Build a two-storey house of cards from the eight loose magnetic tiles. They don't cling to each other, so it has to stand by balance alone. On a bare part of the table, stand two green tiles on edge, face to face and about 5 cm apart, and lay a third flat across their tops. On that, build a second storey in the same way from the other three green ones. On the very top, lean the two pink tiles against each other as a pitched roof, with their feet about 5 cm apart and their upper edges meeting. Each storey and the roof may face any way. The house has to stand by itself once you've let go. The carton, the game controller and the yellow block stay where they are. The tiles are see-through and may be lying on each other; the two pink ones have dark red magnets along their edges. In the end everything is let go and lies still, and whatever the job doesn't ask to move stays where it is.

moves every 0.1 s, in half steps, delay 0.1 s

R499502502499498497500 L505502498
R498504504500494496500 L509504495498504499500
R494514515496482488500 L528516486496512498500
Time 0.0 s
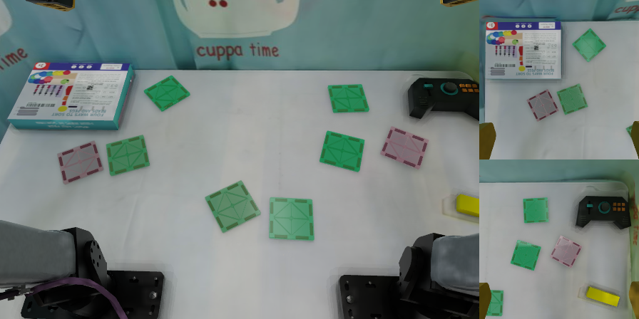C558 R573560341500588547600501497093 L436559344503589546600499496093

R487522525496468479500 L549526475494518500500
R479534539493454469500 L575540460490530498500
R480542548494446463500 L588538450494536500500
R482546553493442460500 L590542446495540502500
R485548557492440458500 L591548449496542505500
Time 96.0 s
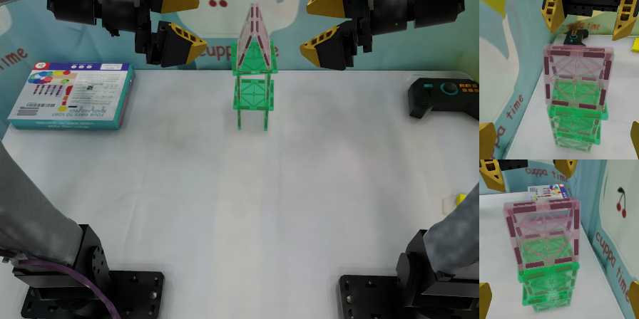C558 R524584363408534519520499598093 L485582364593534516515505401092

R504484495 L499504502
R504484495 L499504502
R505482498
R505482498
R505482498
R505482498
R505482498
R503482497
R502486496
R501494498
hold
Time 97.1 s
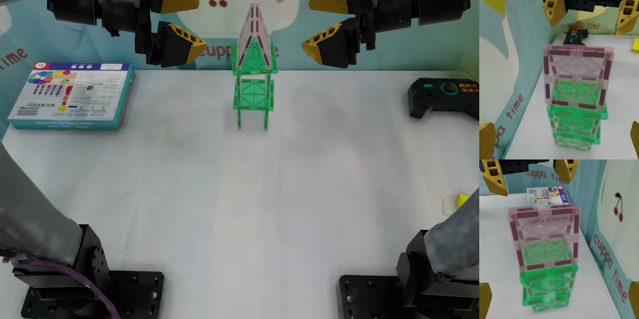C558 R525582363408534521521497598093 L485582364593534516515505401092

hold
hold
hold
hold
hold
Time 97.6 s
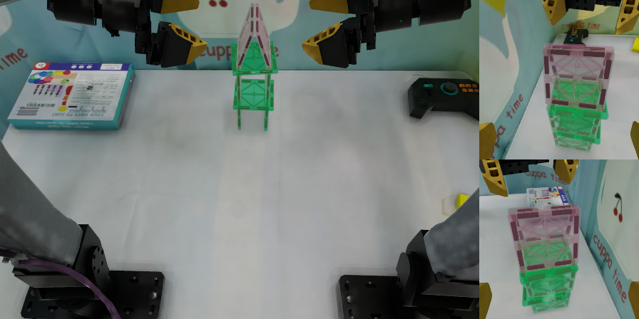C558 R525582363408534521521497598093 L484582364592535516516505401092

hold
hold
hold
hold
hold
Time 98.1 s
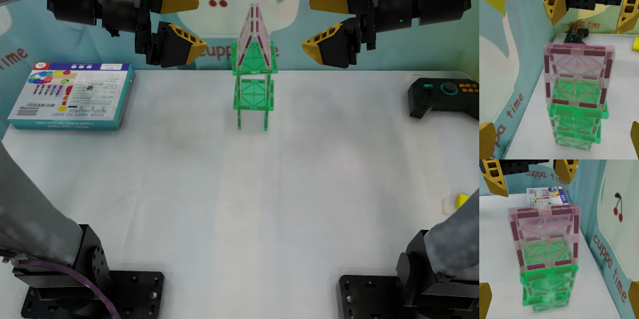C558 R525582363408534521521497598093 L484582364592535516516505401092

hold
hold
hold
hold
hold
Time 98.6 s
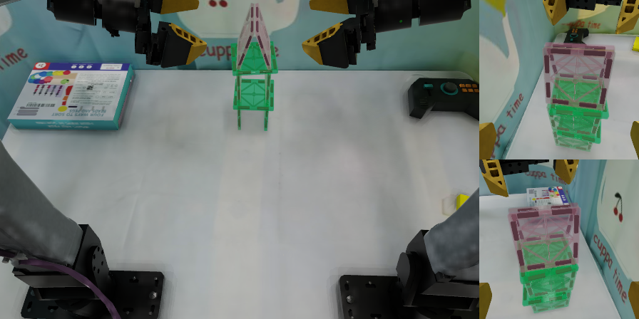C558 R525582363408534521521497598093 L484582364592535516516505401092

done
